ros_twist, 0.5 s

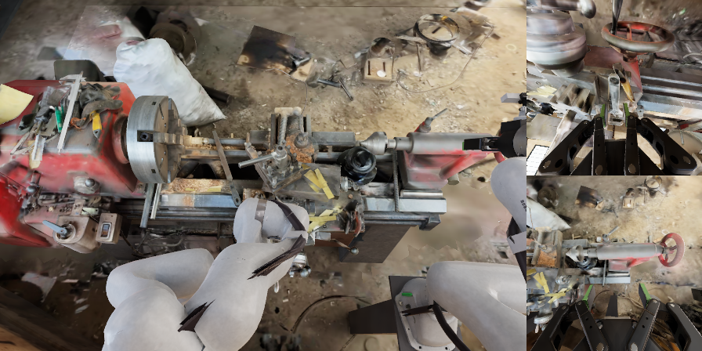R 353 -436 404, 51 -1 -86, 1 -100 2, 88. L 207 152 94, 50 -7 -86, -12 98 -14, 36. Camera -117 126 1129, 45 3 -89, 3 -100 -2

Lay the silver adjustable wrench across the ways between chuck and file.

right_twist: {linear: {x: 0.000, y: 0.000, z: 0.000}, angular: {x: 0.00, y: 0.00, z: 0.00}}
right_gripper: {position: 0.088}
left_twist: {linear: {x: 0.019, y: -0.004, z: -0.026}, angular: {x: -0.02, y: 0.02, z: -0.07}}
left_gripper: {position: 0.031}
